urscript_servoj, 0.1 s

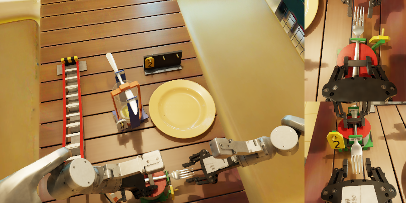R joints 39 68 -73 -111 41 0 41, 282 -61 81, -1 88 -48, 100 0 -1, 35. L joints -63 66 89 -127 -46 34 -27, 279 54 88, 7 -64 -77, -100 -10 -1, 34. Camera 113 78 809, 49 -9 -87, -18 -98 0
servoj([0.6803, 1.1823, -1.2784, -1.9445, 0.7103, -0.0046, 0.7121]) # right
rq_move(128) # right
servoj([-1.0949, 1.1563, 1.5484, -2.2143, -0.8000, 0.5983, -0.4735]) # left
rq_move(131) # left

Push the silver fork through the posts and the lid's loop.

servoj([0.6824, 1.1866, -1.2757, -1.9442, 0.7116, -0.0031, 0.7137]) # right
rq_move(123) # right
rq_move(255) # left
